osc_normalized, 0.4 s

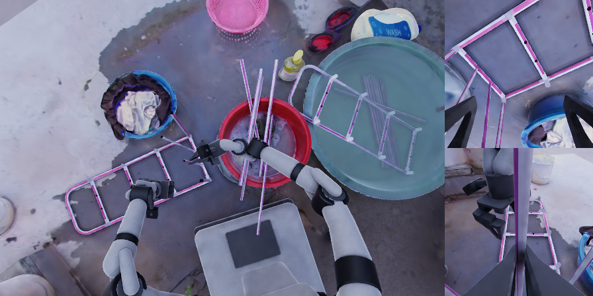R 475 131 396, -12 95 -28, 99 13 0, 8. L 429 291 274, 9 -4 -99, 39 92 0, 89. Camera 385 43 1384, 10 -4 -99, -30 -95 0

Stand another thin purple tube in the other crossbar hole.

[-0.009, 0.012, 0.000, 0.000, -0.007, 0.007, 0.43, 0.000, 0.000, 0.000, 0.000, 0.000, 0.000, -0.99]
